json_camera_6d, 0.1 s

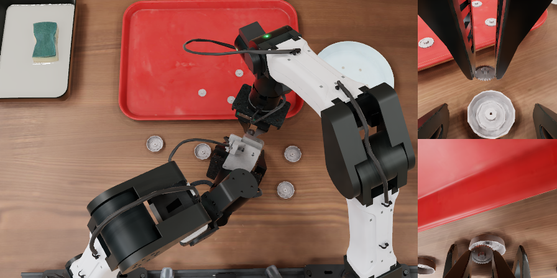R 91 -18 922, -14 56 82, 91 41 -12, 17. L 80 21 936, 37 -63 68, 91 41 -12, 66. Camera 913, 0 -30 -95
{"right": {"position": [0.091, -0.018, 0.922], "rotation": [0.401, -0.724, 0.561, 0.905, 0.406, -0.124], "gripper": 0.017}, "left": {"position": [0.080, 0.021, 0.936], "rotation": [0.202, -0.664, -0.720, 0.906, 0.406, -0.120], "gripper": 0.066}}

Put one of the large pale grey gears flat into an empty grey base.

{"right": {"position": [0.088, -0.005, 0.919], "rotation": [0.405, -0.703, 0.585, 0.901, 0.417, -0.123], "gripper": 0.012}, "left": {"position": [0.080, 0.021, 0.936], "rotation": [0.202, -0.664, -0.720, 0.906, 0.406, -0.120], "gripper": 0.065}}
